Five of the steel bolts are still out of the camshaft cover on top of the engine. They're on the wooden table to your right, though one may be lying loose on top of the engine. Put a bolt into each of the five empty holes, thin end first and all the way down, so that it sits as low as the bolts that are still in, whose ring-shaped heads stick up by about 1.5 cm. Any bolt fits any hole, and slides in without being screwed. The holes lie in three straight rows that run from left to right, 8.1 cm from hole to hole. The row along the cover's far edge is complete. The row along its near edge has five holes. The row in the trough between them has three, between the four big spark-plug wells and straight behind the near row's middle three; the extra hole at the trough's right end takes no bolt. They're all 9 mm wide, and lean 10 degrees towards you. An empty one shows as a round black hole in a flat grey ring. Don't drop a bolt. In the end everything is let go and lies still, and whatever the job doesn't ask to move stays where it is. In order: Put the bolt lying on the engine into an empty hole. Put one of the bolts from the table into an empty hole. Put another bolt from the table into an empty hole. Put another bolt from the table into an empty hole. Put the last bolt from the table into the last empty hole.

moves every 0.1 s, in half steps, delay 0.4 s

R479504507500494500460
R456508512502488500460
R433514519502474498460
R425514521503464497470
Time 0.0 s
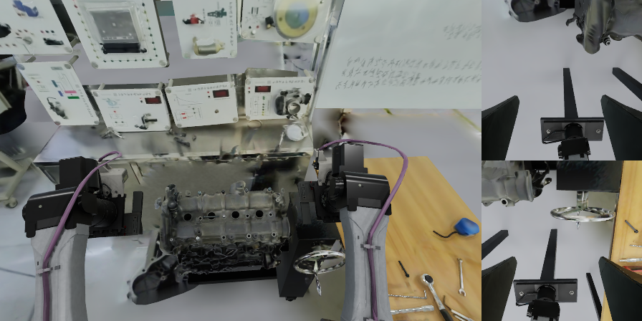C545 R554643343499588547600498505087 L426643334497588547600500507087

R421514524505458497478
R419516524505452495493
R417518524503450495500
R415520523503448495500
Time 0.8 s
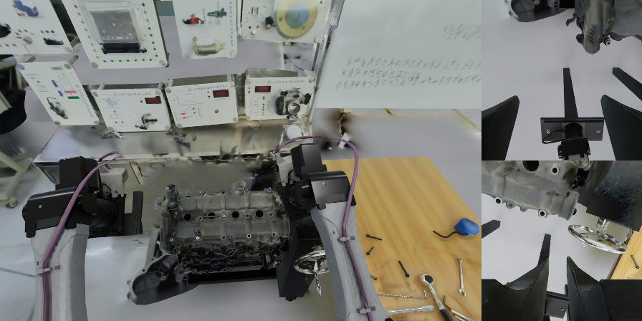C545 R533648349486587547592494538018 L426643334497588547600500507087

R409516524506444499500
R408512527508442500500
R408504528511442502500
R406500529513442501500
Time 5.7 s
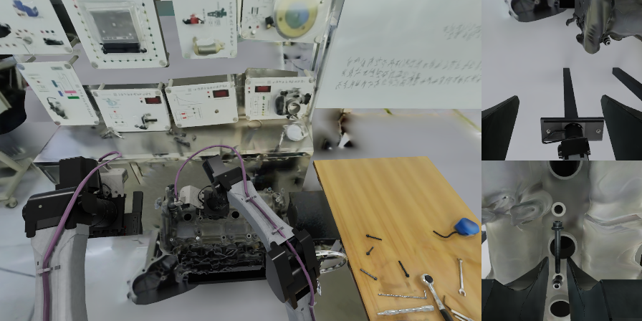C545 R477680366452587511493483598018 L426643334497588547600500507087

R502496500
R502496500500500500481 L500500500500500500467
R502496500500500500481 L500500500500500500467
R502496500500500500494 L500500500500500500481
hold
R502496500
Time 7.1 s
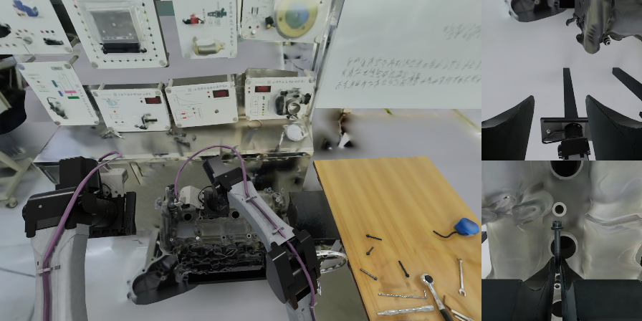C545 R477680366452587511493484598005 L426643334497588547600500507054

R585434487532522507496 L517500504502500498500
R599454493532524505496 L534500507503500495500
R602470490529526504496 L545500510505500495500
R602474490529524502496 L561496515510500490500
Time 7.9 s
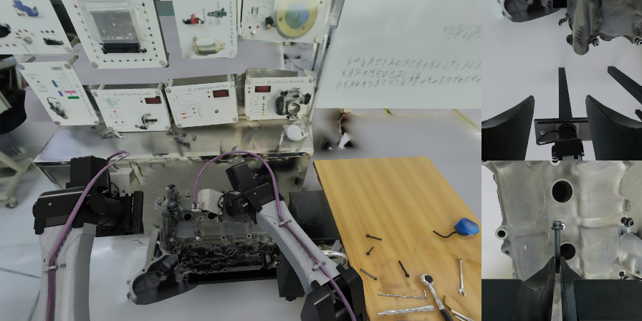C545 R491668361448579532503464593005 L431644335500588547600498506054

R595480487531520501496 L592484510514498472500
R570486493522516499496 L564486504509498477500
R570486491523514501496 L564486502507498478500
R574488492525516503496 L573484506511500475500
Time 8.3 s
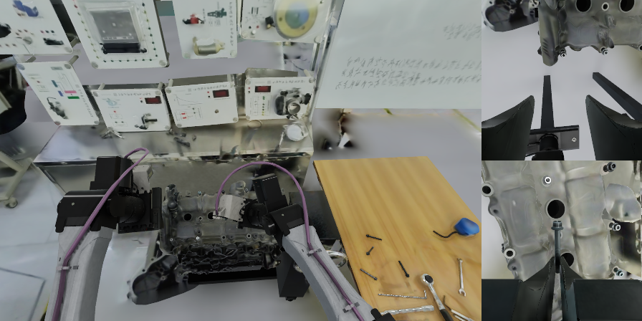C545 R505665359450571549515451586005 L443645339507586551599490504054

R589486485528518504496 L590486509510504473500
R561484487521512504496 L564486500507502478500
R558486485521510504496 L564484500505502476500
R565488488524510505496 L573484506507502474500
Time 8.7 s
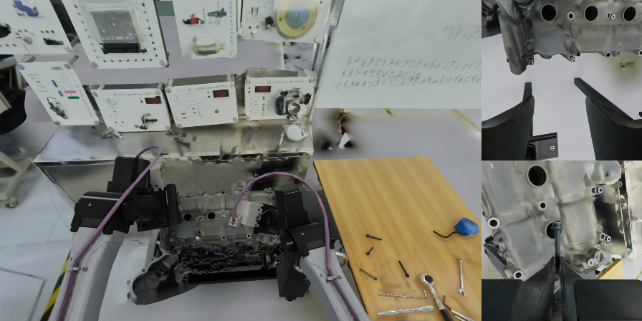C545 R517662357453562563523440577005 L454644342515583554598480504054

R582488484526514505496 L590486509506506472500
R554488486521508504496 L566490502501504477500
R550490485521506504496 L566494504499504478500
R560490485524508505496 L574496512499506476500
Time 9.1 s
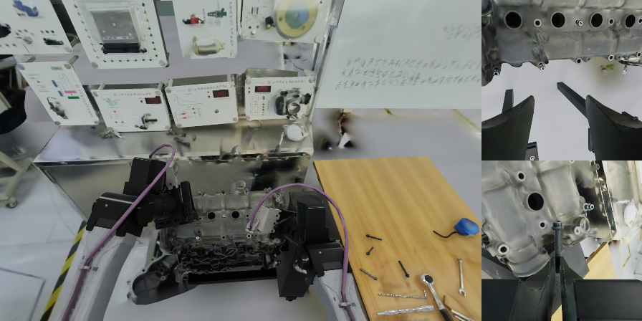C545 R531660356459552575531431565005 L467644345526578557595468501054

R578488481526514507496 L591500513498510472500
R549490483519508504496 L567506508495506479500
R546490484519506504496 L569504505493506479500
R556488486524508505496 L576500510493508477500
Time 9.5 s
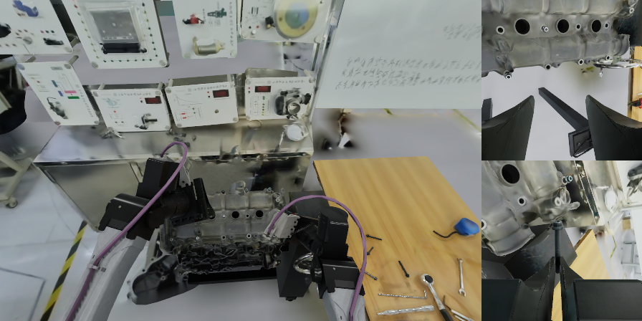C545 R542657354463541584538425554005 L479642347536572559590457497054

R574488482526512507496 L591500513494512473500
R545496482518506506496 L567500508493508479500
R518490490512502508496 L568496503493510479500
R505476497512502508496 L577494506493510477500
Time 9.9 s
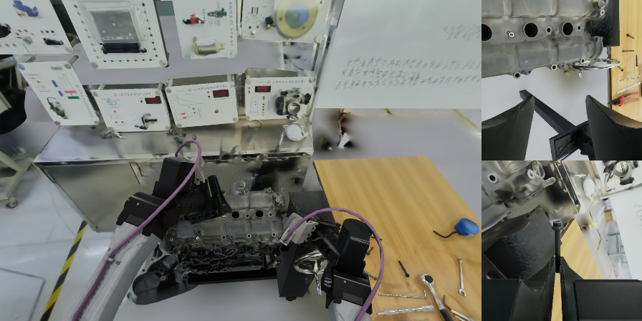C545 R551655353468531590543420543005 L488643349544569558586449495054

R512466499516508507496 L592496510492514473500
R514476497511508506496 L569494505491510479500
R511492495506508507496 L569486505491510479500
R509502494501508506496 L578474509494512475500
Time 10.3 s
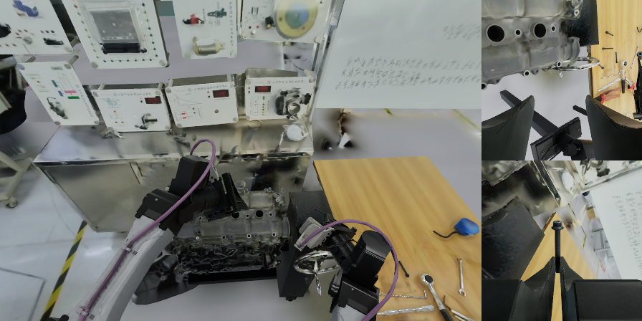C545 R561652352473519594546416530005 L501644352555564554578438493054

R509504494501506504496 L595470512495516470500
R509504494501506504496 L571478505495512477500
R509504494500506502496 L570478503493514477500
R507502496 L579472505492514475500
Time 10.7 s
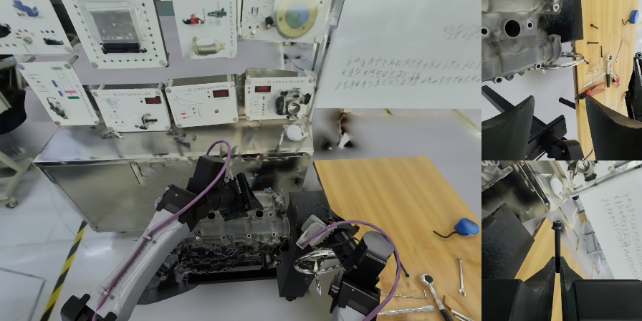C545 R562648352474513596547415525005 L512647353563562547572431494054

R508500498 L594472508492518473500
R506502499 L572480501493514479500
R504502499 L572482501491516479500
L578476501491516477500
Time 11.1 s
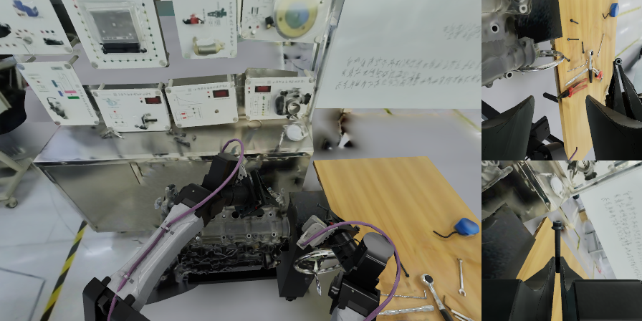C545 R562648352474513596549416524005 L522647355570558542565424494054

L589474503490518475500
L569482497489516480500
L558484493492514483500
L552480493497510486500
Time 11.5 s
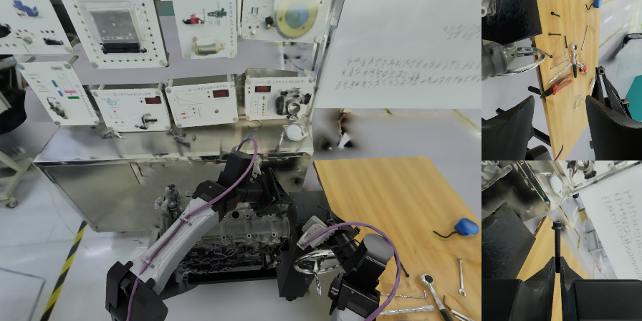C545 R562648351475512596549416524005 L534648357578553534557418495054

L551478491499510488500
L547482490500508490500
L539484493500508490500
L532484497502506491500
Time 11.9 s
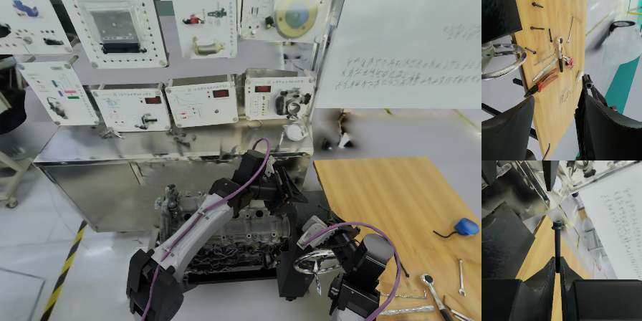C545 R562648351476512596549416523005 L545649358584548526550414498054

L528484498502506491500
L528482496502506491500
L530482495502506491500
L530482495502506491500
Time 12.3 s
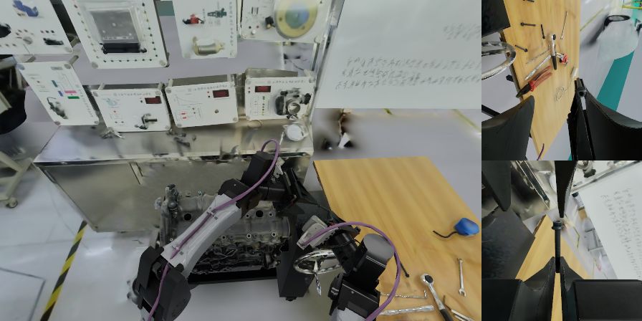C545 R562648351476512596549416523005 L552650357586546522547412499054

L523482495505506493500
L518482496505506493500
L512480497505504495500
L512480499505504495500
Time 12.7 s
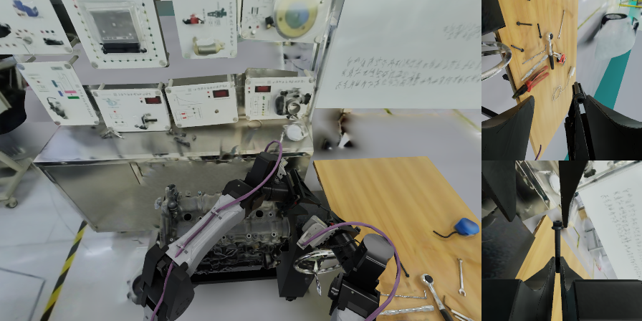C545 R562648351476512596549416523005 L554650357587545521546411500054

L512480499505504495500
L512482497505504495500
L507488496503504495500
L505492497
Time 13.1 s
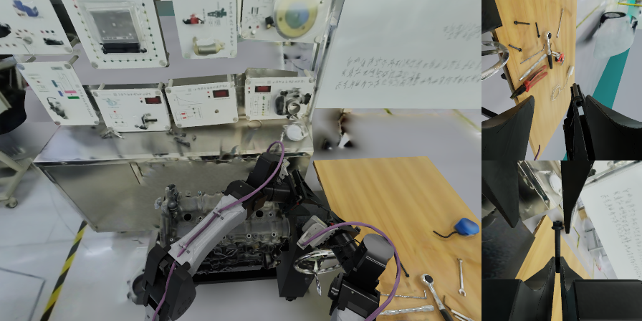C545 R562648351476512596549416523005 L556650357587544520545411500054

L504494499
hold
hold
hold
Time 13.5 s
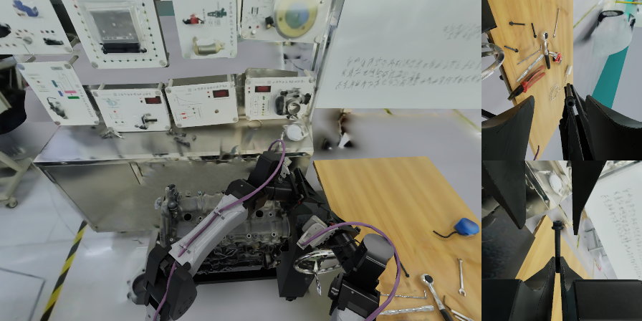C545 R562648351476512596549416523005 L557648356588542520544410498054

hold
L502498500500500500472
L502498500500500500472
L506494499500500502484
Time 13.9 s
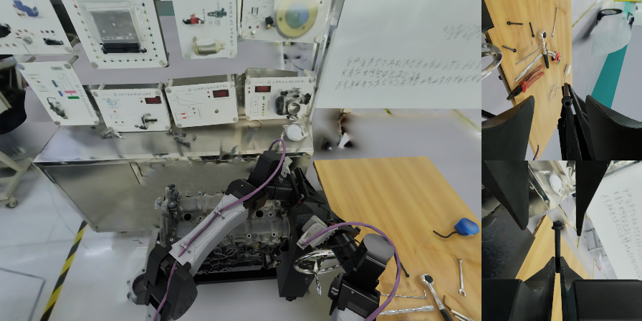C545 R562648351476512596549416523005 L557648356589542519543410497054

L507494496
L505496497
hold
L498506502
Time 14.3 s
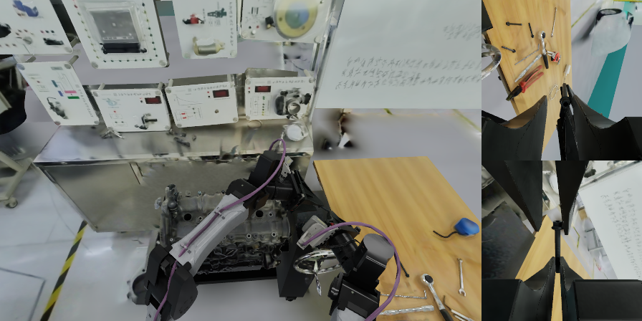C545 R562648351476512596549416523005 L557647356589541519542410497026

L497508503
L497508503
L498506502
L499504504
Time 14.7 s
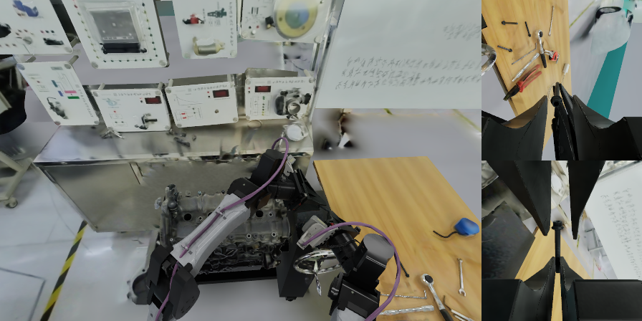C545 R562648351476512596549416523005 L559646356589541519542409496026

L499504504
hold
hold
hold
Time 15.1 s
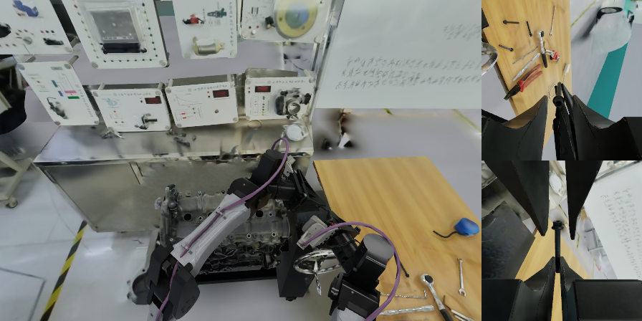C545 R562648351476512596549416523005 L559646356589542519543410497026

hold
L498498500500500500474
L498498500500500500474
L500498500502500498490
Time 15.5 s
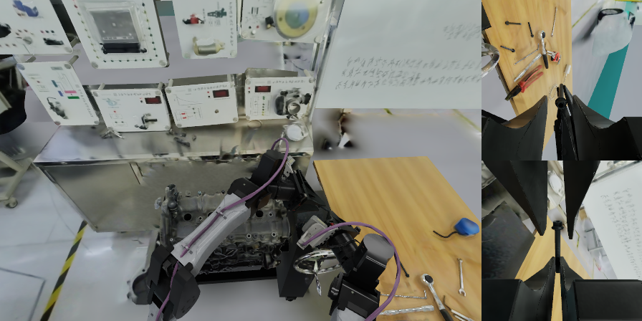C545 R562648351476512596549416523005 L559647356589542519543410497026

L500500500502500500492
L498500500500500500492
L498500500500500500492
hold
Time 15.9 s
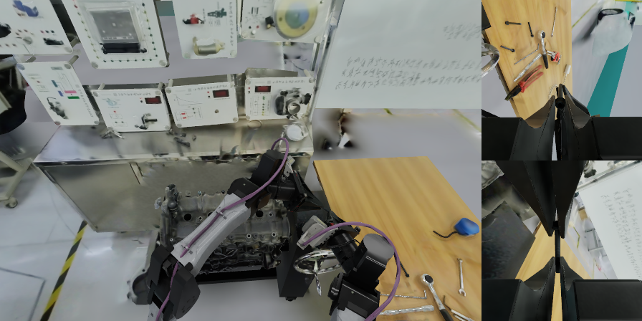C545 R562648351476513596549416523005 L559647356589542519543410497009

hold
hold
hold
R500500500500500500520
R500500500500500500520
R500500500500500500515
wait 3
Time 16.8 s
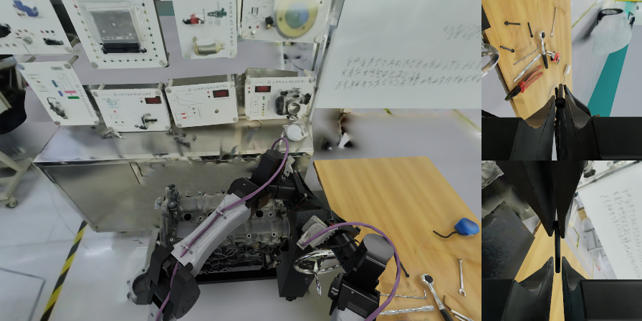C545 R562648351476512596549416523008 L559647356589542519543410497009

R513504485497502503500 L486496503
R526506470493504504500 L473490506502500502492
R548518467483512508500 L456486504511504512492
R556518473479512509500 L436482506518506518492
R544500486487508505500 L447462510525506511492
R550506495485510505500 L447452510533508509492
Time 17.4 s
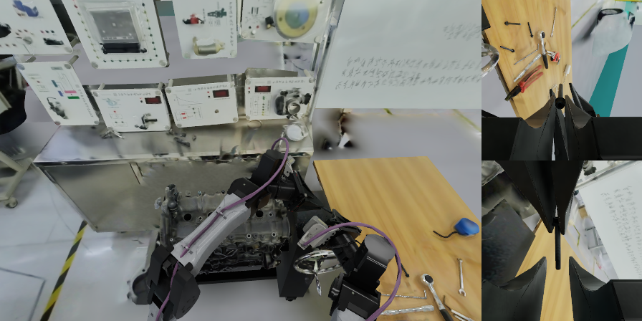C545 R564650350478514596551417524023 L558647356589542519543410497009

R557516498479512509500 L438460499532510515492
R549510499485510505500 L447460499531508512492
R558514502482512504500 L443452502538508512492
R566520500477518507500 L433450494538508516492
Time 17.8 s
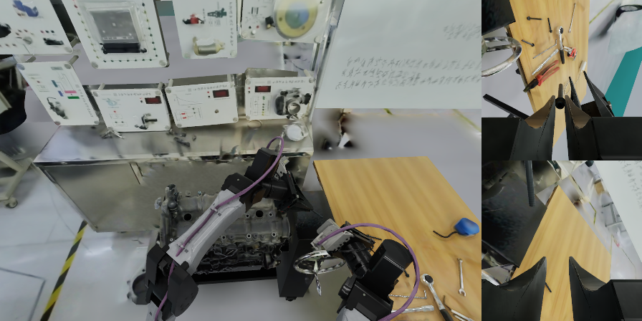C545 R573655345486525596559424529023 L551650356584551518553415494009

R560508501482516502500 L443446494535506511492
R566516502480518504500 L440444497537506510492
R571526499475520508500 L430456491536506517492
R564516500480518504500 L439468491528504516492
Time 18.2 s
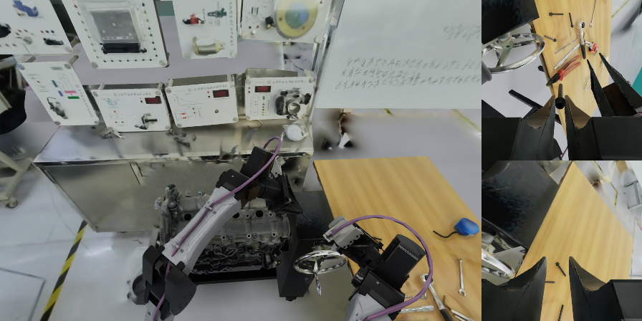C545 R579661344489536593565433534023 L545653356579558517561422486009

R567520499479518505500 L437478491529506518492
R574524500475520506500 L430488491529506522492
R566518502479518505500 L439490491525504519492
R567526499477520505500 L435486492529504518492
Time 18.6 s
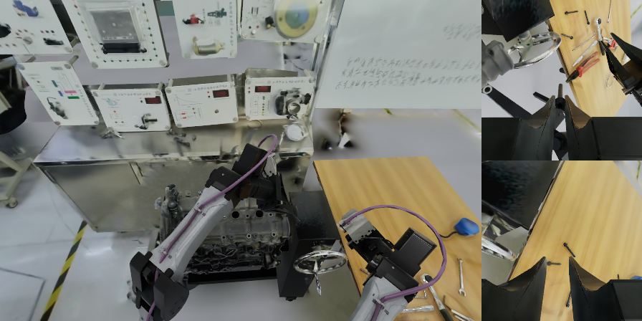C545 R589667344494549587573442537023 L537650354575563521566430473009

R571528499475522508500 L430486489529506522492
R563522498479520507500 L439484491525504519492
R567530496475522510500 L435484492527504521492
R573530496474524512500 L428490489528506523492
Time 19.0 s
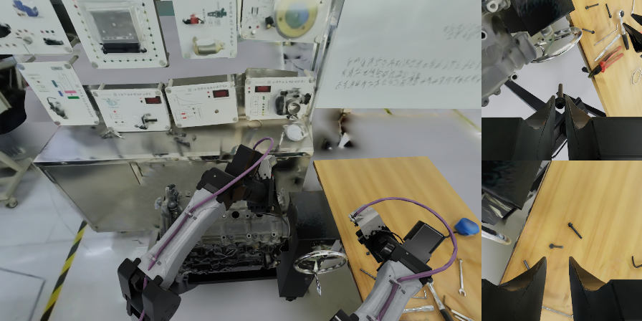C545 R598673344499561580579452538023 L530651352569568525572441463009

R566524500479520509500 L437492491523504520492
R565532498475522510500 L434490490525504521492
R569534497472524512500 L430494489528504523492
R564526500479522509500 L439492491525504519492
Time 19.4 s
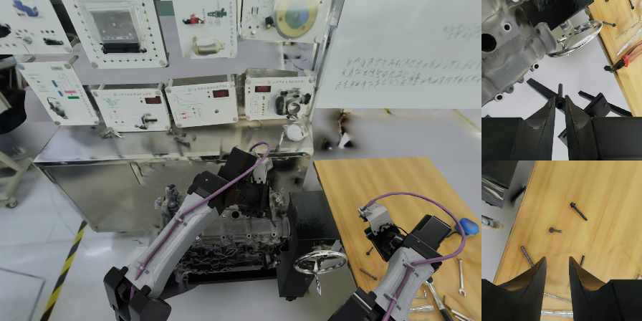C545 R608679344502572569585462537023 L521651350562572531576455453009

R567536496475524510500 L435490494527504521492
R569538495472526512500 L431492495529504522492
R563530498477522509500 L439494495525504519492
R562540494475524510500 L438492495527504521492
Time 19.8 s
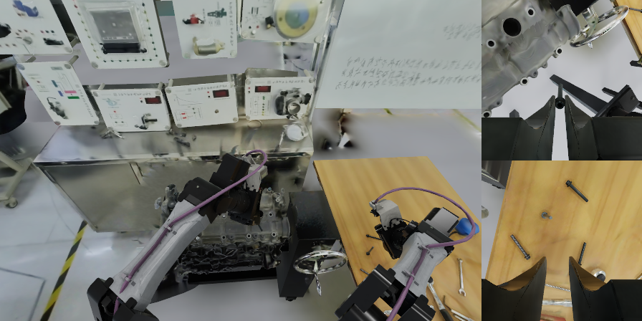C545 R617685345503582557590473534023 L513654348555576535578468446009

R566544494472526512500 L434496496528504523492
R561536499479522509500 L441498494523502520492
R556548494477524509500 L440500499525504521492
R552546493475524510500 L441504501525504521492
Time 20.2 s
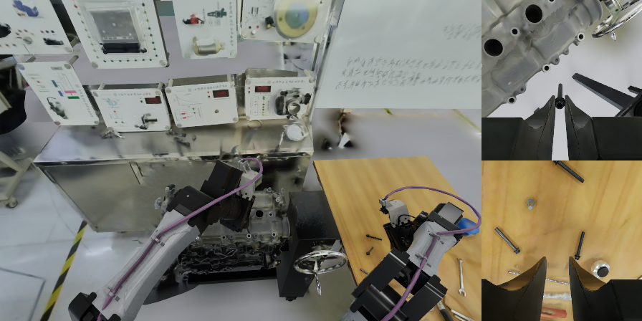C545 R626692344503590544595483528023 L505655346549577541578483440009

R553544497477522507500 L440506499523502522492
R538548494481520506500 L449506503518502517492
R525544492485516505500 L461506507515500513492
R517536492489514505500 L467510507512500510492
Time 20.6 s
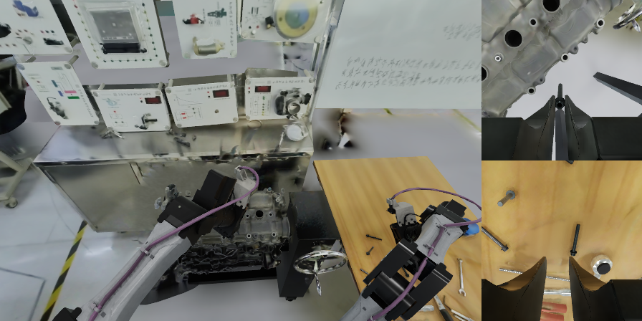C545 R634698344501595531598492520023 L498657345543577547577497436009

R513530495491512504500 L473508506510498508492
R511528495493510504500 L474502504509498504492
R510526498493508504500 L476498503509498502492
R508526498493508504500 L476496503509498502492
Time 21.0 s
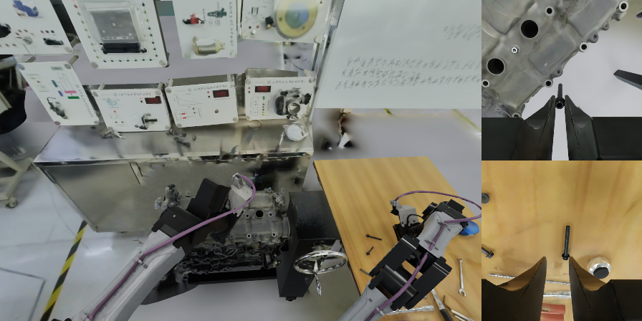C545 R639705344500598522599497514023 L493660345538577552574508434009

R508526498495506503500 L478496503507498503492
R506526499495506505500 L480498502507496503492
R504518499495506503500 L482494502507496503492
R504514501497504503500 L484490500506496501492
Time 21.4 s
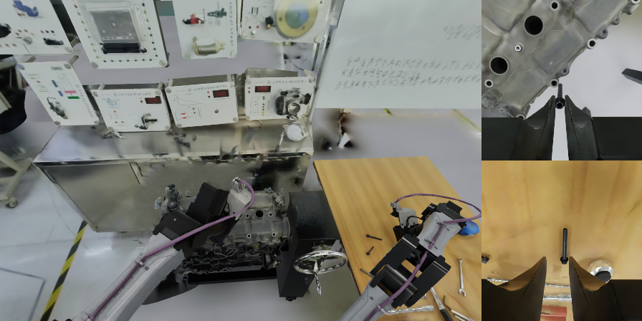C545 R640709344500598518599498510023 L491663345536577553574512433009

R504510499 L486486501506496499492
R502508502 L485486499506496499492
R502510502 L487486499506496499492
R502510502 L485488499506496499492
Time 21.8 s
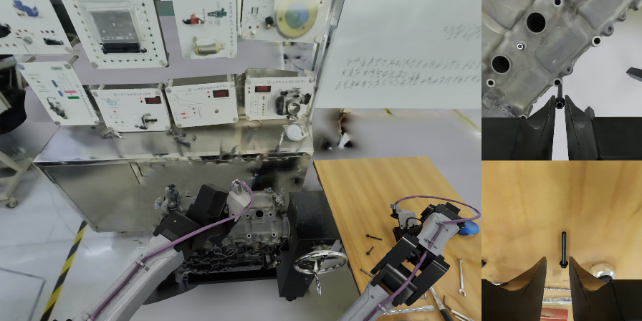C545 R640711344499599516600499508023 L490665346535577554573514433009

R500508500 L490488500
R500506500 L492494502
hold
hold
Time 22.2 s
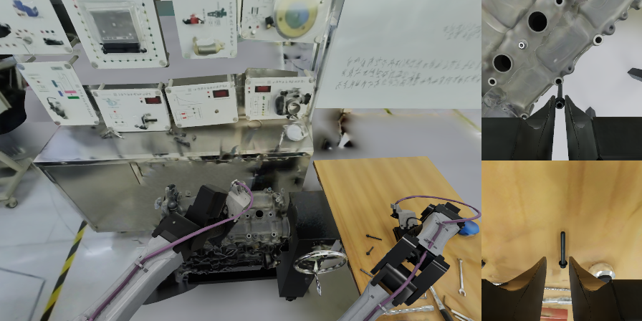C545 R641711344499599515600499508023 L489664346535576555573515434009

hold
hold
hold
L502508502496500501492
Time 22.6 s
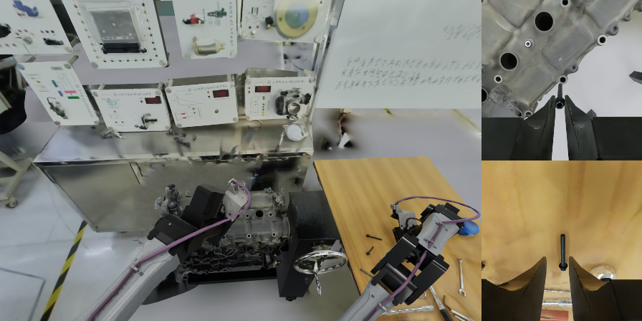C545 R641712344499599515600500507023 L488663346534575557574516435009

L502516502495500503492
L503514503
L503520503495500503492
L505526505493500504492
L505528505491500504492
L506532507491500504492
L506534507491500506492
L506532507491500504492
L505528505491500504492
L505522505493500504492
L505518503495500503492
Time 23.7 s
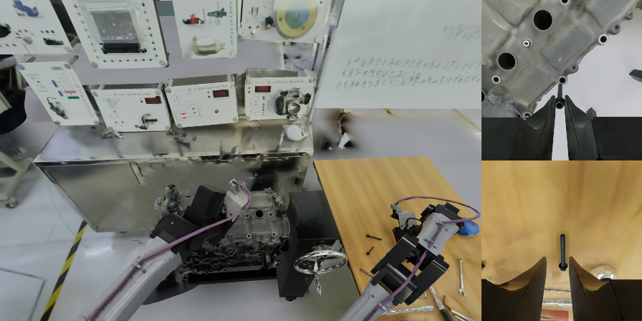C545 R641712344499599515600500507023 L488665346534576556574515435009

L503516503
L503516503
L503514503
L502508502
